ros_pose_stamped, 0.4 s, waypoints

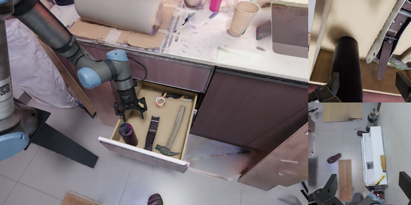R 264 -330 1011, 47 -1 -88, -1 -100 0, 88. L 389 468 172, 26 -42 -87, 90 42 6, 81. Camera 610 197 898, -19 46 -87, 95 30 -5
right_pose: {position: {x: 0.2635, y: -0.3300, z: 1.0111}, orientation: {x: 0.971, y: -0.005, z: 0.240, w: 0.002}}
right_gripper: {position: 0.0876}
left_pose: {position: {x: 0.3891, y: 0.4679, z: 0.1721}, orientation: {x: 0.526, y: 0.811, z: -0.111, w: 0.232}}
left_gripper: {position: 0.0810}

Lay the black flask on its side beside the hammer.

left_pose: {position: {x: 0.3695, y: 0.4566, z: 0.1847}, orientation: {x: 0.471, y: 0.825, z: -0.114, w: 0.290}}
left_gripper: {position: 0.0814}
